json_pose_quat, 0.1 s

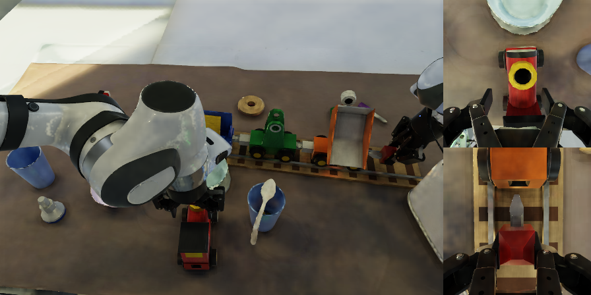R 545 -370 52, 2 30 -95, 100 -8 0, 33. L 312 109 101, 3 1 -100, 4 -100 -1, 72. Camera 9 2 705, 63 8 -77, 9 -100 -3
{"right": {"position": [0.545, -0.370, 0.052], "rotation": [0.106, -0.727, -0.669, -0.112], "gripper": 0.033}, "left": {"position": [0.312, 0.109, 0.101], "rotation": [0.004, -1.000, -0.020, -0.013], "gripper": 0.072}}

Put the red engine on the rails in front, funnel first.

{"right": {"gripper": 0.000}, "left": {"position": [0.309, 0.101, 0.082], "rotation": [0.001, -0.999, -0.037, 0.001]}}
